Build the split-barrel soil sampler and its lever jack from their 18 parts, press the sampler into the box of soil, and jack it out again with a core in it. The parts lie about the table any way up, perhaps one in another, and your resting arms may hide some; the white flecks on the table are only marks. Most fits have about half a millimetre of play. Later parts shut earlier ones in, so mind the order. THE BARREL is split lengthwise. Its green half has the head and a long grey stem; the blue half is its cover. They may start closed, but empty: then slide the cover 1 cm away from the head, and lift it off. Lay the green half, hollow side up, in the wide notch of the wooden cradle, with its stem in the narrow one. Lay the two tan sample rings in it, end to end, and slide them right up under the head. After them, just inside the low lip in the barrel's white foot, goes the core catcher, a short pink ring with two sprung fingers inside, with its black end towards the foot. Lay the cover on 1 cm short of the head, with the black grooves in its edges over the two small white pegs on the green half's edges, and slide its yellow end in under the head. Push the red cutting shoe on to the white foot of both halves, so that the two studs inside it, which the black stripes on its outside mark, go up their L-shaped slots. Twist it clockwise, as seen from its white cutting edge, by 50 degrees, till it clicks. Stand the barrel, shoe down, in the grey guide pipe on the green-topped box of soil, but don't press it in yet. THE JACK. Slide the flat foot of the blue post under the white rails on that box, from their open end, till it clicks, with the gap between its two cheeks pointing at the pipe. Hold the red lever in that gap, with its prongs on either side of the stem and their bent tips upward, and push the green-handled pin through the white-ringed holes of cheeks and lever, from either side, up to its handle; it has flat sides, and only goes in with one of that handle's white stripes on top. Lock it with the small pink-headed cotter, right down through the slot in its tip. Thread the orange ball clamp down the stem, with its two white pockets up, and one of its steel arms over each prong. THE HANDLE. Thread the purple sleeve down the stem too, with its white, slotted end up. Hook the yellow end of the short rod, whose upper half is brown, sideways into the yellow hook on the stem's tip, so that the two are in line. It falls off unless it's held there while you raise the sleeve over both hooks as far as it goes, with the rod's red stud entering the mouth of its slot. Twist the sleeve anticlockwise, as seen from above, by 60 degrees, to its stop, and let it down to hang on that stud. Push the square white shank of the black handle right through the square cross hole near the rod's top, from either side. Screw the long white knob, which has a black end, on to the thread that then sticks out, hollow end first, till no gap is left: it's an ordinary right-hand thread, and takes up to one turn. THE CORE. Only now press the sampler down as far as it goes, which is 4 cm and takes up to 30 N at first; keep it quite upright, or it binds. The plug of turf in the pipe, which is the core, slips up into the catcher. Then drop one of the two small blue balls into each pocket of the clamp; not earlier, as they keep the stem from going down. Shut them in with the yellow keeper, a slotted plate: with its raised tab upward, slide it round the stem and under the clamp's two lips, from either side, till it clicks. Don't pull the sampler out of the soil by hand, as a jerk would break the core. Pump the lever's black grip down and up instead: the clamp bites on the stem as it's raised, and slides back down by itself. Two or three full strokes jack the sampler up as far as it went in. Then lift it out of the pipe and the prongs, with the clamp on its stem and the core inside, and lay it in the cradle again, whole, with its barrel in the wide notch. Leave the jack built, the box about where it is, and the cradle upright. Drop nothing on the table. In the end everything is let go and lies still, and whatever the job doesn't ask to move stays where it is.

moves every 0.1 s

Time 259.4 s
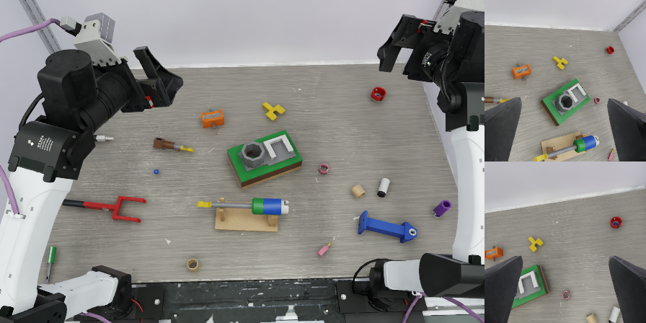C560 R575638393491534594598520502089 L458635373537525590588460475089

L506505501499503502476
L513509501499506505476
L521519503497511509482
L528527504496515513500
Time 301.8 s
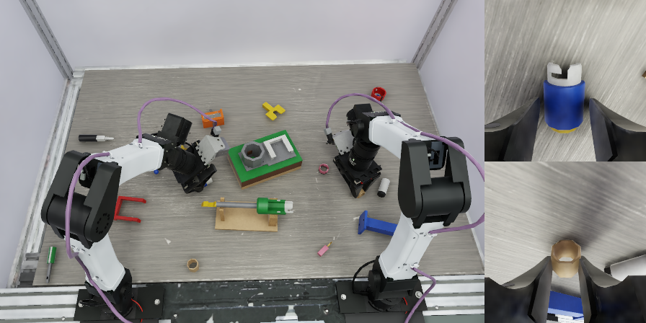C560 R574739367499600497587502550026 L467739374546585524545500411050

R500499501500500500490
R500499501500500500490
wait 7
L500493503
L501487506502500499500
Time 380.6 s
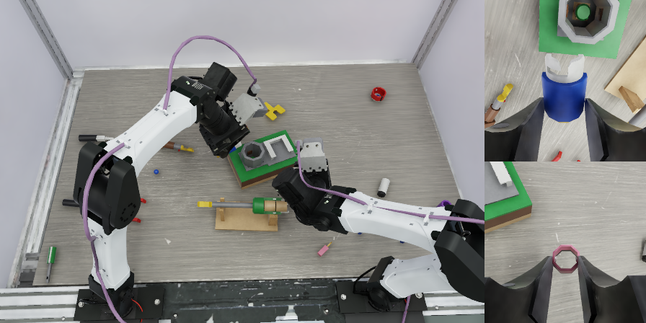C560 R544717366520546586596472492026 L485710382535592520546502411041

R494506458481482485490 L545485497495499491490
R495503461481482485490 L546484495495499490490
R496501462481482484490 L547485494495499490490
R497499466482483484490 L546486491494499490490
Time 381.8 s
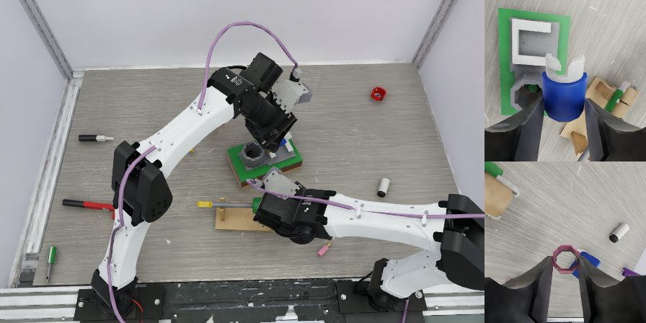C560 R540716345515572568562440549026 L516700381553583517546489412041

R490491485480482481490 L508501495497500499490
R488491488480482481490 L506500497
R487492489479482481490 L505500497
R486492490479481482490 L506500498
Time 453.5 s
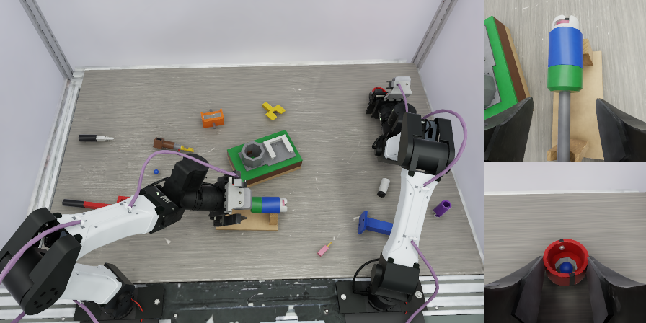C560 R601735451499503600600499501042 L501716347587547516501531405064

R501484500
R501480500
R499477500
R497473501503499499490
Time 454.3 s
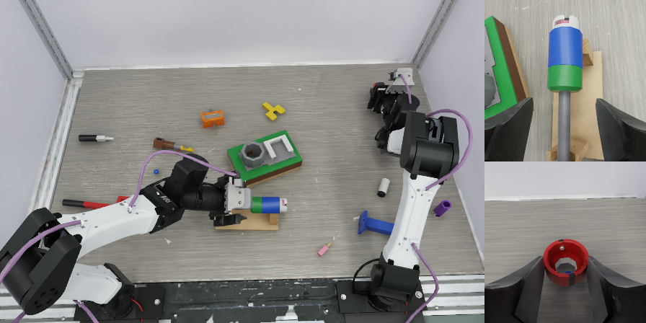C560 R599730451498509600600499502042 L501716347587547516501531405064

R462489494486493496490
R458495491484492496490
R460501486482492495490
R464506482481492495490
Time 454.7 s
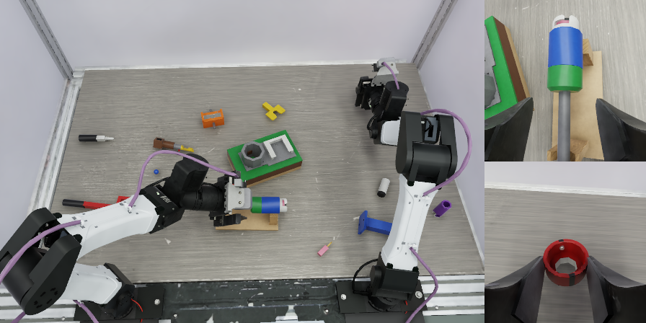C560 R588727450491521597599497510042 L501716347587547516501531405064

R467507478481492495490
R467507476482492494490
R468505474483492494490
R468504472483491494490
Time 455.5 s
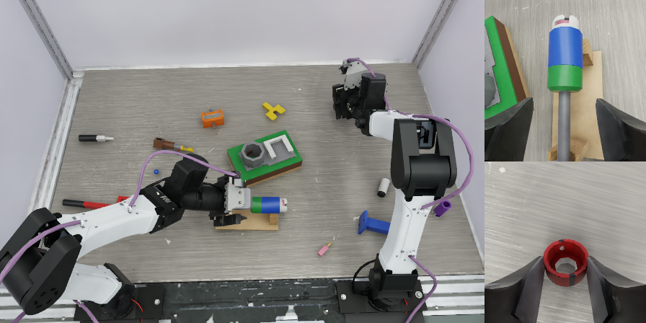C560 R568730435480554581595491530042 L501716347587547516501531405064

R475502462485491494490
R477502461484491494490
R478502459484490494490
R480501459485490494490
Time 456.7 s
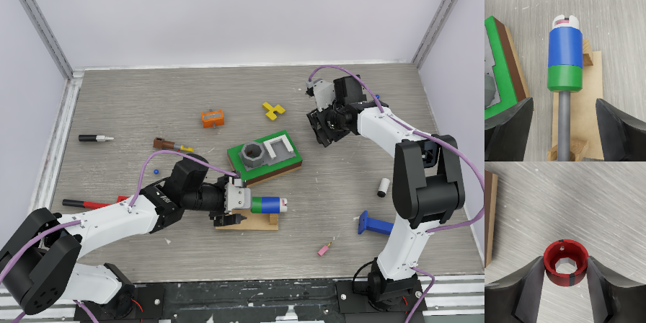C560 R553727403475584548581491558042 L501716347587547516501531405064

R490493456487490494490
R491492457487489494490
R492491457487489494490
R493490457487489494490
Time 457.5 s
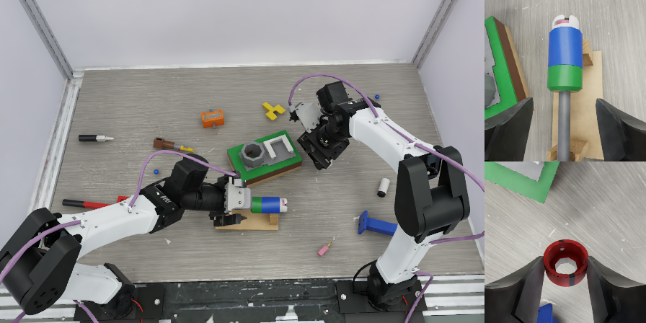C560 R549724382479595524567497574042 L501716347587547516501531405064

R494495456481485491490
R494498458480484491490
R493507462478483490490
R494517463476483489490
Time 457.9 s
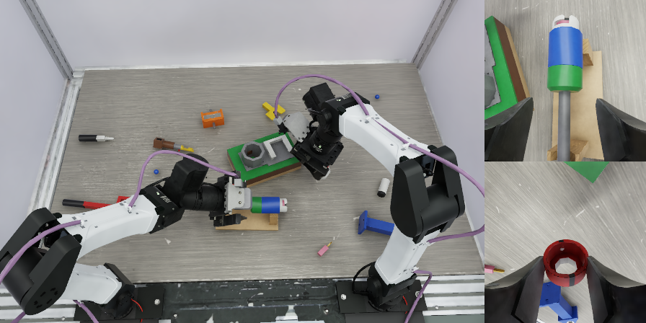C560 R545722372485599506553503584042 L501716347587547516501531405064

R497519470480487491490
R502520474484492493490
R504517480488495495490
R505517483490497496490
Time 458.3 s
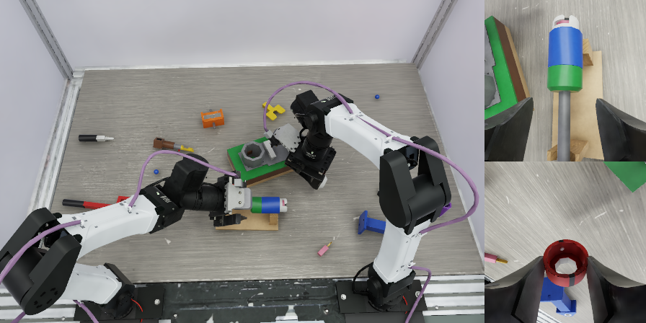C560 R544726368490599496546508588042 L501716347587547516501531405064

R504521482489497496490
R504518482490498496490
R503517484492498497490
R503517486493499498490
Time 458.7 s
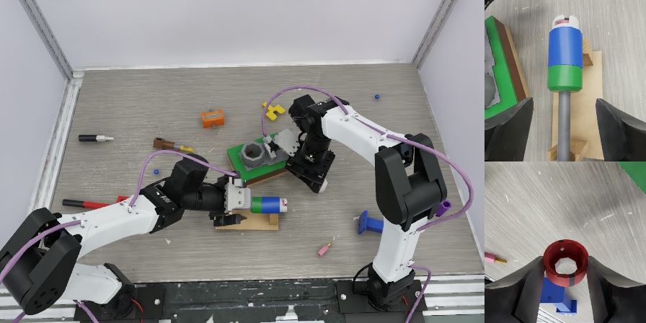C560 R545728367493599493545510589042 L501716347587547516501531405064

R503518487493499498490
R503517488494499498490
R502517489494499498490
R503517488494499498490
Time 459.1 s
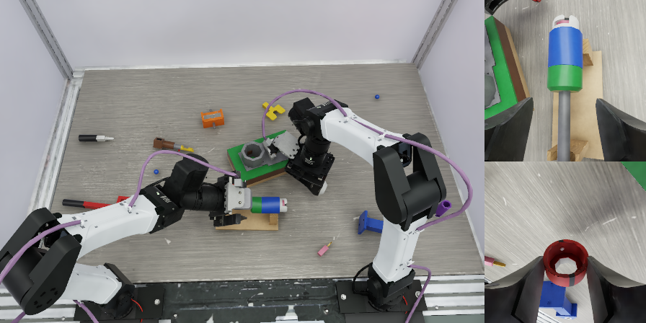C560 R545731366493599492545510589042 L501716347587547516501531405064

R502515489494499498490
R502513488493499498490
R502511488493499498490
R502510488493499498490
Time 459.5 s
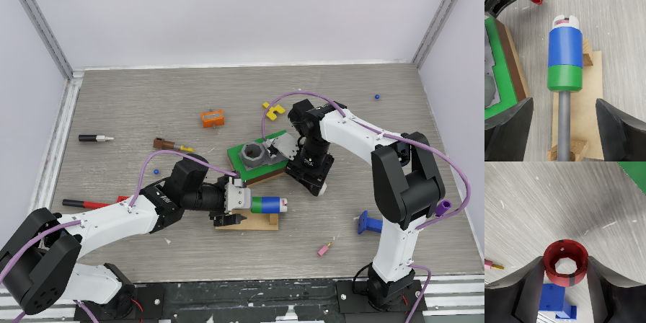C560 R545732366493599492545510589042 L501716347587547516501531405064

R503509488494499498490
R503509488494499498490
R502508489494500499490
R502506491495500499490
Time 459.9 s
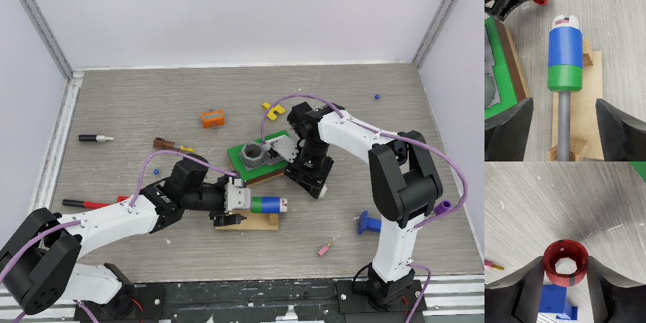C560 R545734365494599489545512589042 L501716347587547516501531405064

R501502494497500500490
R500500495
R500498496
R499498497
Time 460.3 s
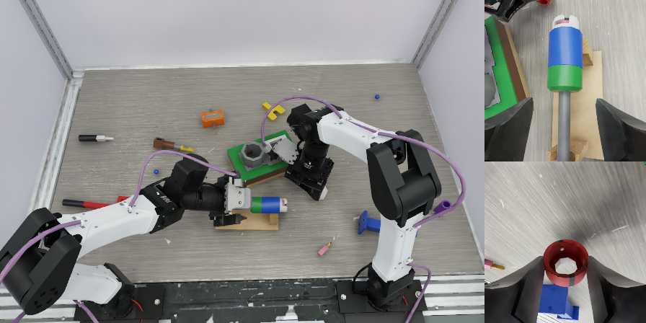C560 R546735364495599488545513588042 L501716347587547516501531405064

R499498498
R499498499
hold
hold
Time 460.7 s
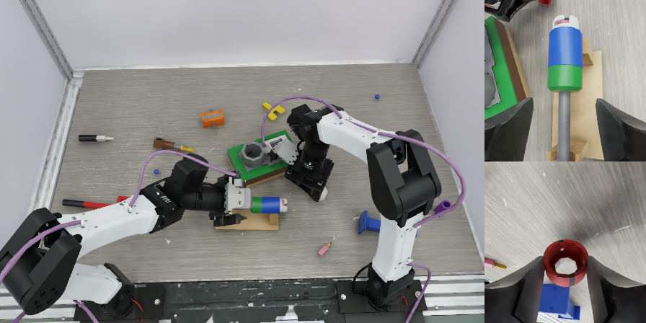C560 R546735363495599487545514588042 L501716347587547516501531405064

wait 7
R500502501
R501504502501501501490
R501507502
R500507504502501502490
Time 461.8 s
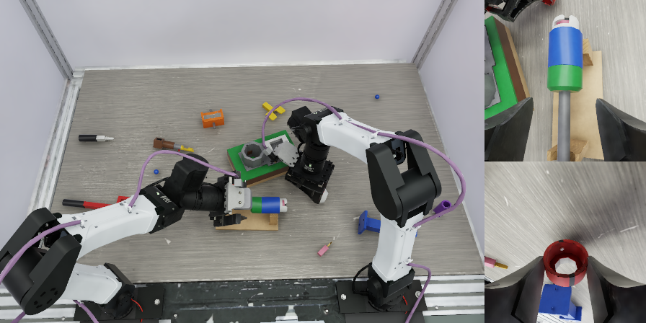C560 R546736362495599485545515588042 L501716347587547516501531405064

R499508506503501502490
R498506507503501502490
R498505507503501502490
R498503507502500502490
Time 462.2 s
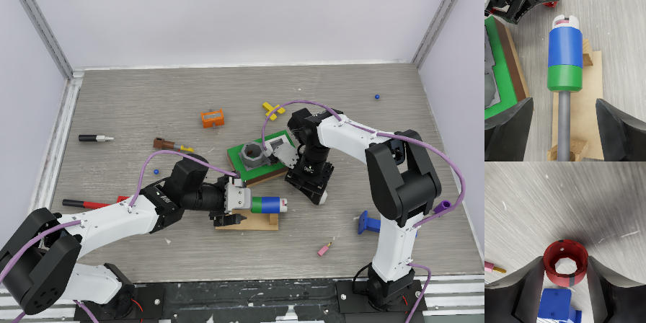C560 R546737362494599486544515588042 L501716347587547516501531405064

R499503506
R499502506
R500502506
R500502505
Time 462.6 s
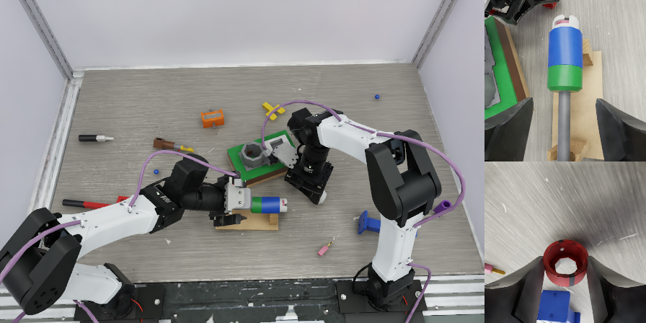C560 R545737363493599487544515589042 L501716347587547516501531405064

R500502504
R501502503
R501502503
R501501502
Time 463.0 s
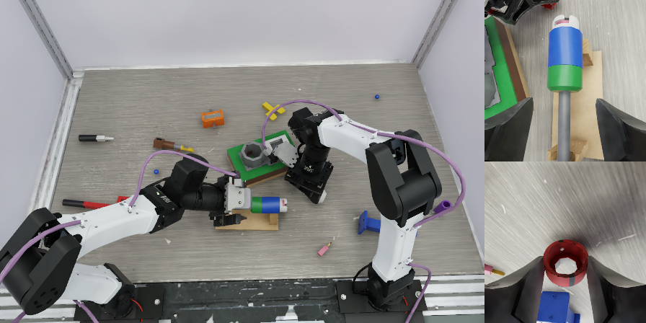C560 R545737363492599487544515589042 L501716347587547516501531405064

R501501502
R501501501
R501501501
hold
R501501501
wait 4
R501501501500500499522
R501501501500500499522
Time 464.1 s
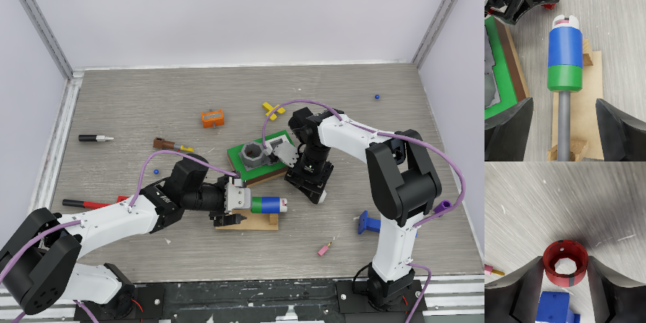C560 R545738363492599487544515588044 L501716347587547516501531405064

R501501501500500499519
hold
R499497500
R498497500
R499498499
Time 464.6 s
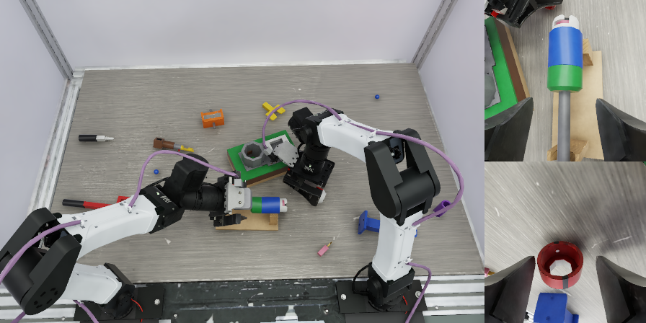C560 R546738364493599487544514588063 L501716347587547516501531405064

R499498499
R499498498
R499498498
R499498498
R499499498
R500499499
R500499499
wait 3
R498493503502501501500
R496488508503501502500
R495482508503500502500
R494478508503500502500
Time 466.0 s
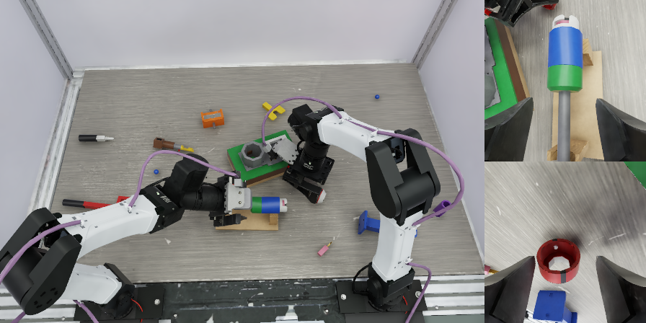C560 R545736365493599489544514589063 L501716347587547516501531405064

R493476504501500502500
R493476501499500503500
R497476495497502509500
R501477489496504515500
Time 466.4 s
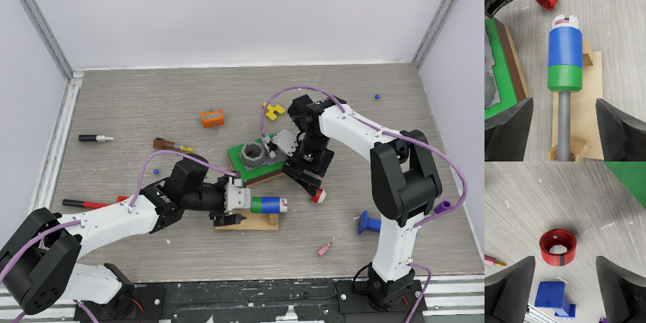C560 R544729367490599489544514589063 L501716347587547516501531405064

R505478487498505521500
R509480489500505524500
R509485488502504526500
R505488490504502527500
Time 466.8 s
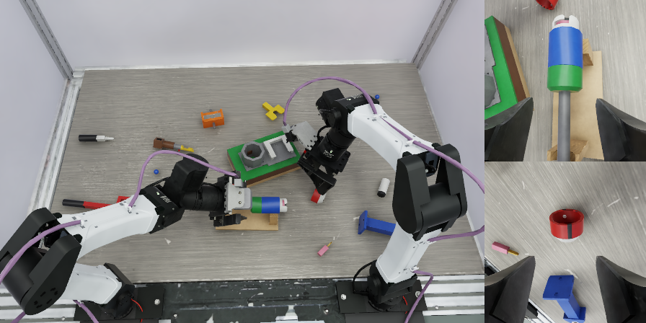C560 R549723364471595491548523585063 L501716347587547516501531405064

R501491492507502528500
R499490496510501528500
R498490499513501528500
R497489501516501528500
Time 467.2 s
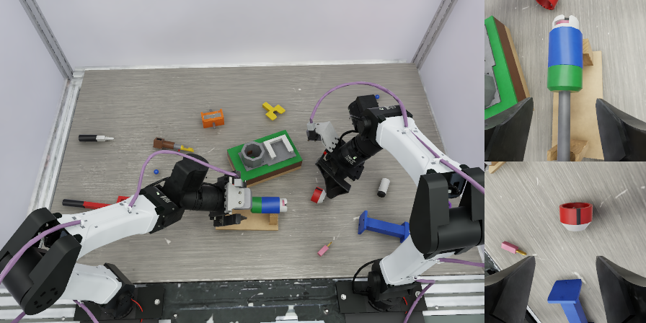C560 R553720361451587499547528584063 L501716347587547516501531405064

R497491502518501527500
R497491502519500526500
R497493503521500525500
R497494504522500524500
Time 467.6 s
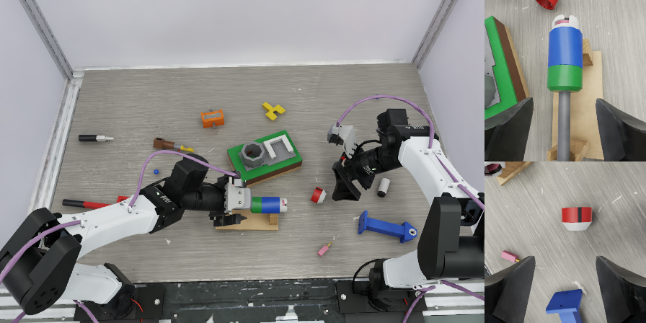C560 R555718359434574513546525585063 L501716347587547516501531405064

R498503504523500522500
R499510504525500520500
R495516507522499516500
R491516509519498511500
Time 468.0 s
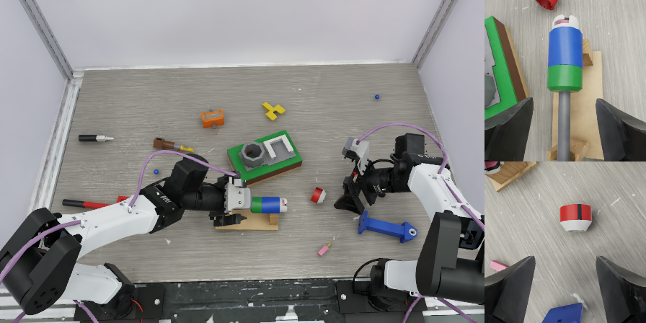C560 R557723356425562525546520587063 L501716347587547516501531405064

R488511513517497508500
R490507513514498507500
R489505512511498506500
R488503510508499506500
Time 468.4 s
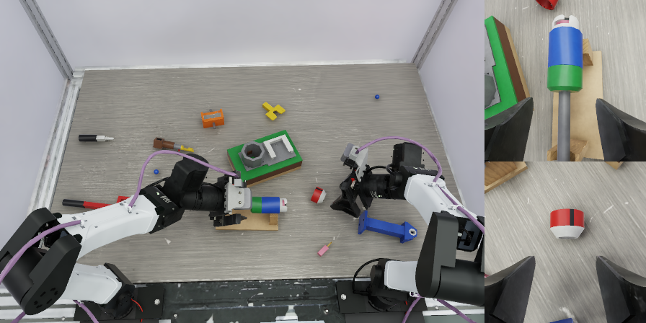C560 R556727359424557531545512588063 L501716347587547516501531405064

R487503508505499505500
R487504506503499505500
R487504505502498505500
R487505504502498505500
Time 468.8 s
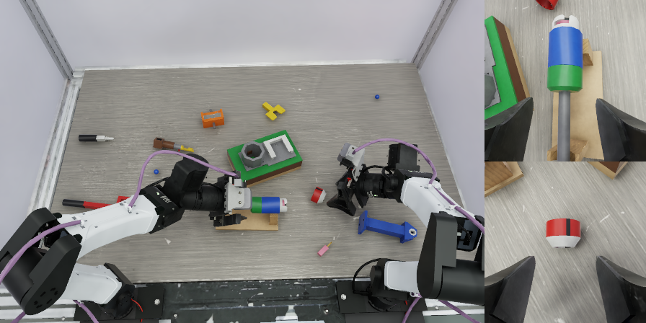C560 R554728361424555533545509589063 L501716347587547516501531405064

R489505502501498505500
R491505501500499504500
R493504500500499504500
R493503499500499504500
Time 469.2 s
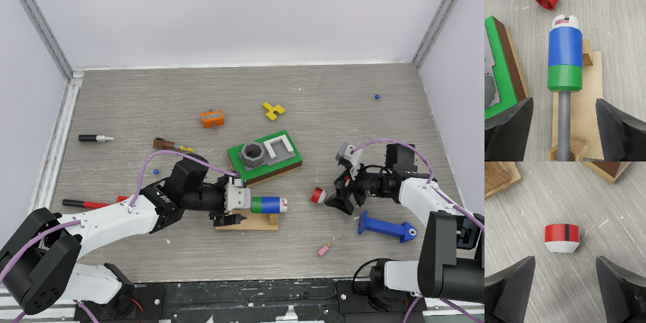C560 R553728361423555534545509589063 L501716347587547516501531405064

R494504498500499504500
R494504498499498504500
R494503499500498503500
R495500500500498503500
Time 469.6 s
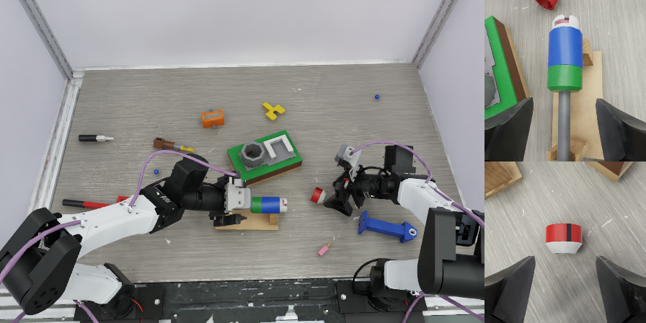C560 R552730361423554533545510589063 L501716347587547516501531405064

R496498500
R498498500
hold
hold
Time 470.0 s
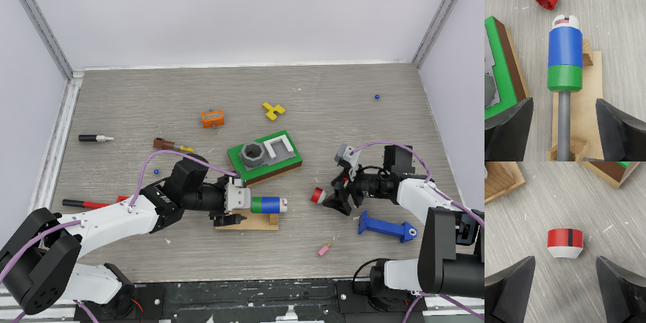C560 R551729361421552532543510590063 L501716347587547516501531405064

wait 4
R498505501499501500500
R495510503500502500500
R492513505500503501500
R491512508501503500500
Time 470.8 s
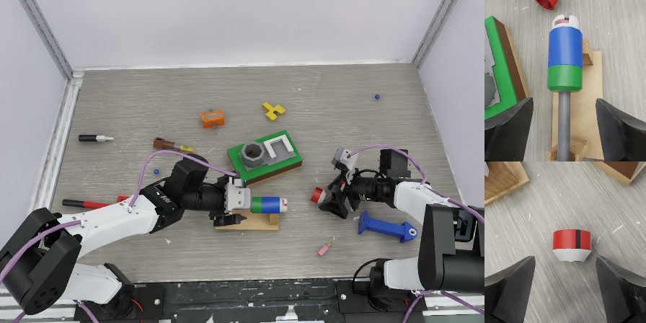C560 R549732360420551531543514589063 L501716347587547516501531405064

R494508512502503499500
R496505514503503498500
R497505513503503498500
R498506511503503497500
